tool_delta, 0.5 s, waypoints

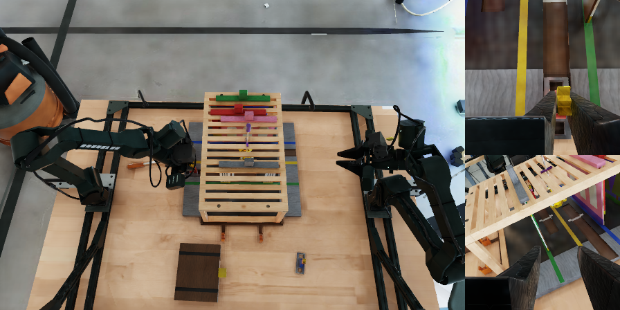R 310 833 363, -91 37 19, 32 31 90, 30. L -136 983 398, 56 83 -1, 0 0 -100, 8. Camera 1047, 0 91 41, 100 0 0

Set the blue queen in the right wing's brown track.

R500500500500500500499 L499500502500499500522
